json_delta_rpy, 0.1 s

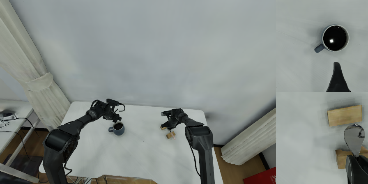R 459 -214 88, 5 6 -100, 32 -95 -4, 8. L 422 173 245, 29 -9 -95, -30 -95 0, 45. Camera -54 -18 1036, 67 4 -74, 6 -100 0

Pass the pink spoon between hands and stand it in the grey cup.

{"right": {"position": {"x": -7.2, "y": 3.9, "z": 2.1}, "rotation": {"roll": 0.1, "pitch": 2.0, "yaw": -3.8}, "grip": 0.00}}
